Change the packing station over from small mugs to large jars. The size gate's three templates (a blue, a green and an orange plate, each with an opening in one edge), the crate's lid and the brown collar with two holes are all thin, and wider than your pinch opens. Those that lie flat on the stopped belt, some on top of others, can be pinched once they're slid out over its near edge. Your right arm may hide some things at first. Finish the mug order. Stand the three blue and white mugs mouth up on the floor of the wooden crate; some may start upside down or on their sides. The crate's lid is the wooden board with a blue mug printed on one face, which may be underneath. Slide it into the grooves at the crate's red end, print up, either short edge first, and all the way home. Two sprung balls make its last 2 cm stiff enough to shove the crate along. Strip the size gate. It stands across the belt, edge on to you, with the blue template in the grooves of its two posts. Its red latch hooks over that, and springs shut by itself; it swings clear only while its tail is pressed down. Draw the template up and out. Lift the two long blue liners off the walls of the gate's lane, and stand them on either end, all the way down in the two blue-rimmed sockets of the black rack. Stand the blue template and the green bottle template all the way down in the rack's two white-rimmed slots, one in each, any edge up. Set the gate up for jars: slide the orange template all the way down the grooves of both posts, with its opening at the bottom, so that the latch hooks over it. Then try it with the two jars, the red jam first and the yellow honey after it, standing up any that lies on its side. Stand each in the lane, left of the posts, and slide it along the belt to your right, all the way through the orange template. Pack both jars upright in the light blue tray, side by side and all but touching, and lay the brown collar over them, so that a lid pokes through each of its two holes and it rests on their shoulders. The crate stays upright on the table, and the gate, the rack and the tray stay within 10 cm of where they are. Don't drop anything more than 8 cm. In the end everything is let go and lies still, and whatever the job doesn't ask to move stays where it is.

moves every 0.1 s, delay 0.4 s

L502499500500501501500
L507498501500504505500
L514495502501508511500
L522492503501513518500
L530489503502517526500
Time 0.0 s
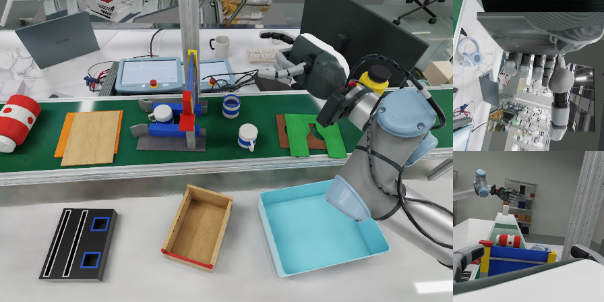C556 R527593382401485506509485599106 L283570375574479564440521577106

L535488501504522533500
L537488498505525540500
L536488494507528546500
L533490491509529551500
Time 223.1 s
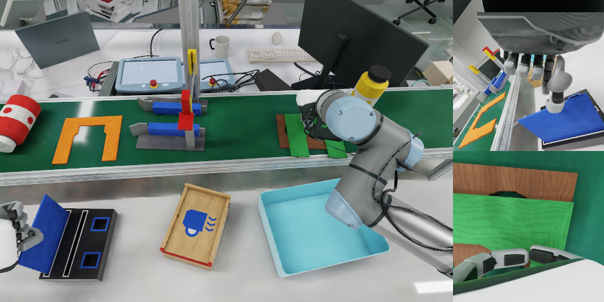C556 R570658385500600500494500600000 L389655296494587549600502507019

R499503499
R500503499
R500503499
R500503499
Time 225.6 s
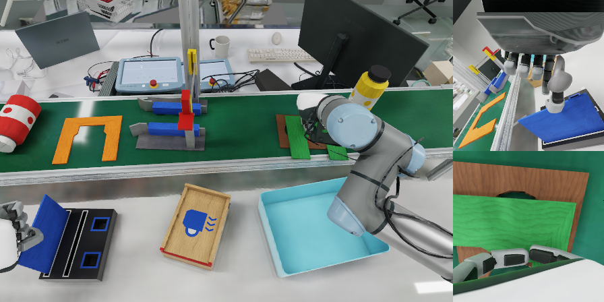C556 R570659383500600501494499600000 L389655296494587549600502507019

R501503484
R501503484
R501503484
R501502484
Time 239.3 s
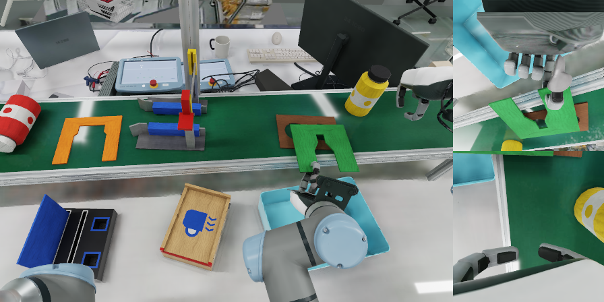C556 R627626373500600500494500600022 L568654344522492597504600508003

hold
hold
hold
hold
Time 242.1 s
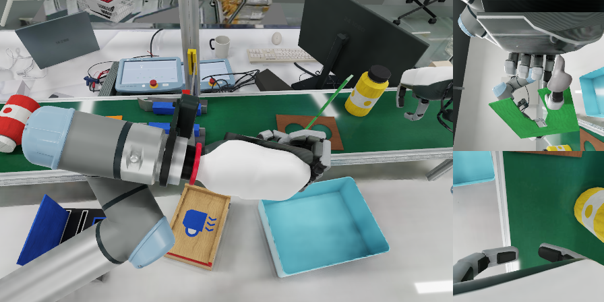C556 R627626373500600500494500600022 L530588314556527579578515440003

L421508425502519509500
L433511441503515509500
L449511458502511507500
L467509474502506505500
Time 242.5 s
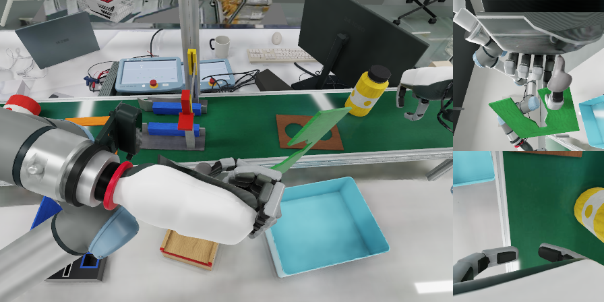C556 R627626373500600500494500600022 L513583294570529565565513425003

L480506486501503503500
L490504493
L495502497
L497501499
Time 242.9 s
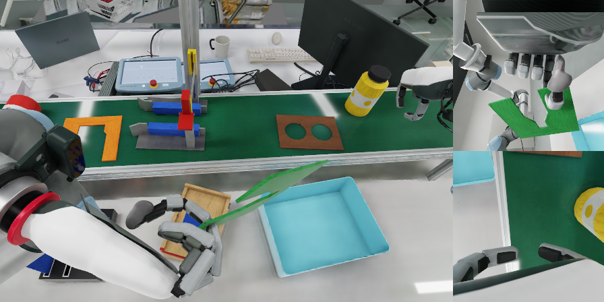C556 R627626373500600500494500600022 L496585278576533556553518417003

L498501500
hold
hold
hold
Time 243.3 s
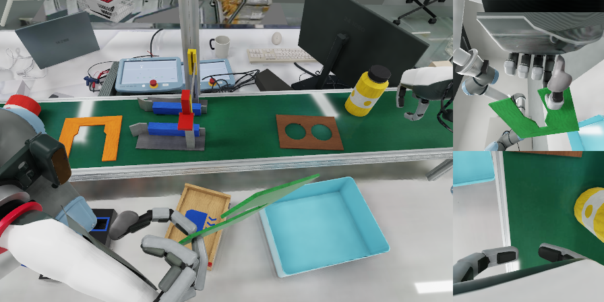C556 R627626373500600500494500600022 L493586275577534554551520416003

L496505505498498501500
L485520515493493504500
L467542529485485508500
L442568543475475513500
L415593553466465517500
L426579543471470514500
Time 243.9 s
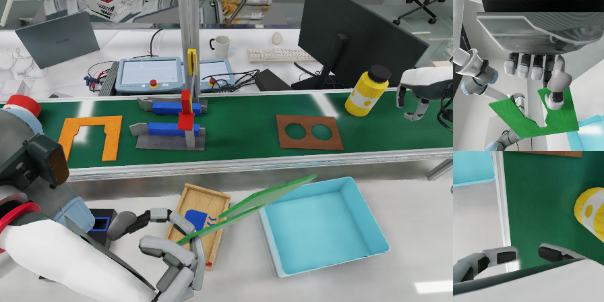C556 R627626373500600500494500600022 L492587276576535555552519417003

L404591542467463515500
L426568529476472511500
L401581527470465513500
L423562518478473510500
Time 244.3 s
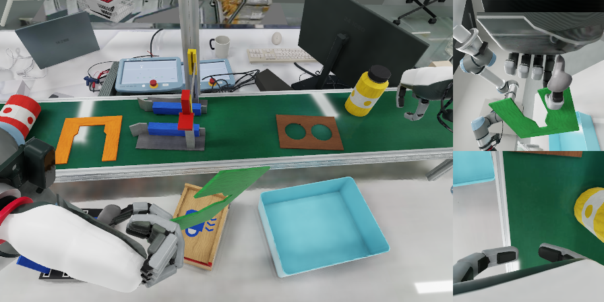C556 R627626373500600500494500600022 L480600285562551560564511424002

L397575515472465511500
L376583506468458512500
L396568503474465510500
L383570494472462510500
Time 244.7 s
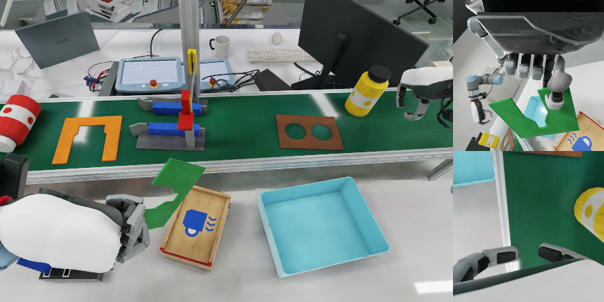C556 R627626373500600500494500600022 L460619294539571559581504442002

L384565486474462509500
L409549486480470507500
L415543483482472506500
L435532485487479505500
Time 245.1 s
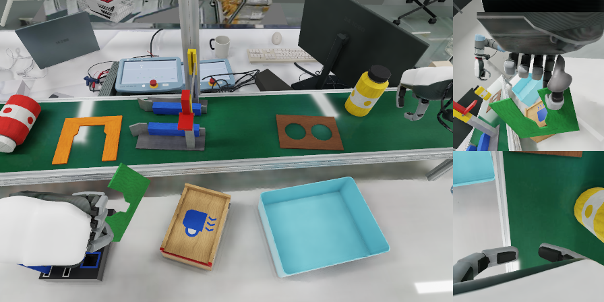C556 R627626373500600500494500600022 L434637297514586548595502468002

L455522489491485503500
L472514493494491502500
L485508496497495501500
L493504498498497501500
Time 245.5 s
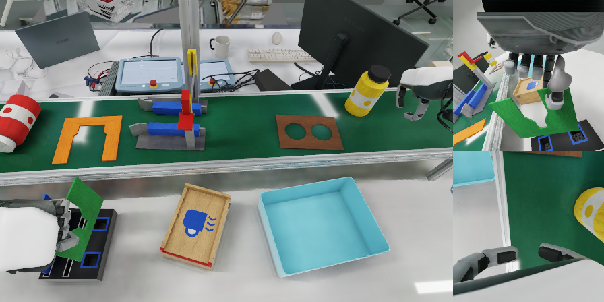C556 R627626373500600500494500600022 L408651293496595532600505497002

L497502499
L498501500
hold
hold
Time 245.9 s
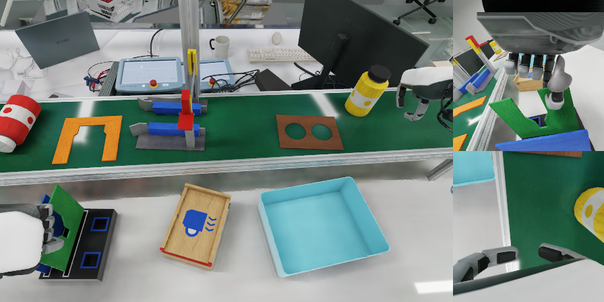C556 R627626373500600500494500600022 L402654292492596527600507504002

hold
hold
L501501499501501499500
L501502499
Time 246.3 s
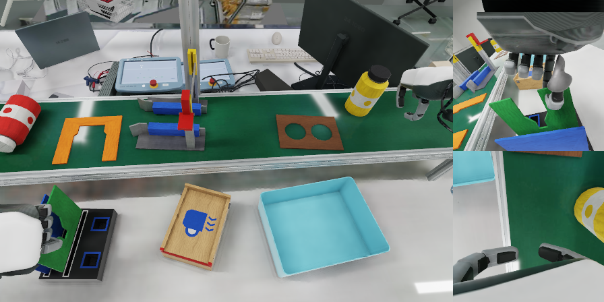C556 R627626373500600500494500600022 L401655292491596526600508505002

L501503498503501499500
L500505497
L499505497
L499505497503500500500
L499504498
L499504498
